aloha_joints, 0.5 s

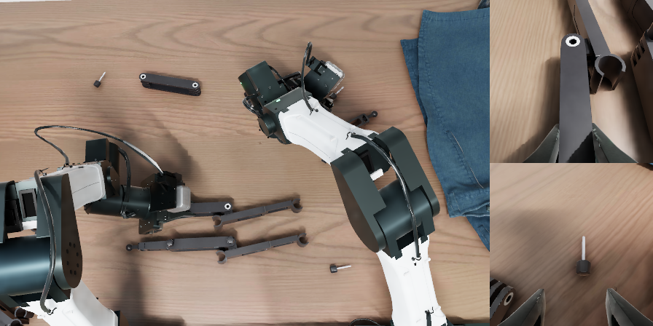R joints 31 130 89 -30 49 66, 476 -125 47, 56 -56 -61, -71 -71 0, 39. L joints 5 109 44 -33 53 99, 254 142 25, 1 -81 -59, -100 -2 0, 19. Camera 30 19 907, 34 1 -94, -2 -100 -2
[0.086, 1.897, 0.768, -0.573, 0.928, 1.726, 0.21, 0.533, 2.275, 1.558, -0.520, 0.862, 1.146, 0.43]

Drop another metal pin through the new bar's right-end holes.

[0.086, 1.897, 0.768, -0.573, 0.928, 1.726, 0.12, 0.520, 2.299, 1.558, -0.511, 0.905, 1.159, 0.42]
